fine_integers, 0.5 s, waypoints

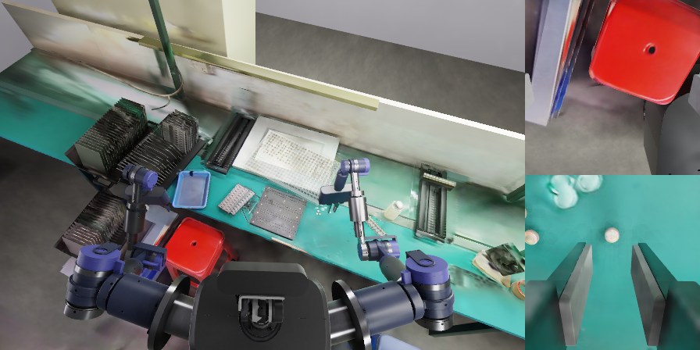R 485 -343 39, -16 -3 -99, 16 -99 0, 22. L 419 472 136, 2 -1 -100, -3 -100 1, 90. Camera -119 6 1272, 54 0 -84, 3 -100 2
48537,-34289,3859,31066,2567,-2589,2184,41852,47222,13645,31314,-453,359,8972

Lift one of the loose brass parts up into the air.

48535,-34349,2299,31079,2611,-2632,2034,41651,47126,13455,31314,-451,350,8972
